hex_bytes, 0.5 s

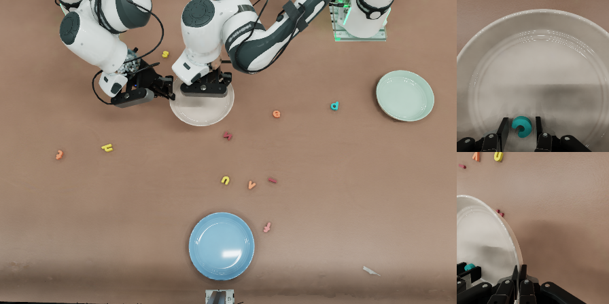R -183 880 467, 47 88 -2, -88 47 3, 5. L -66 891 492, 0 100 1, -100 0 3, 37. Camera 1042, -1 95 31, 100 1 0

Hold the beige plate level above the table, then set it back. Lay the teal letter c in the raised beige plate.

7F97FF7FE800800800FF780573C59280080080095A
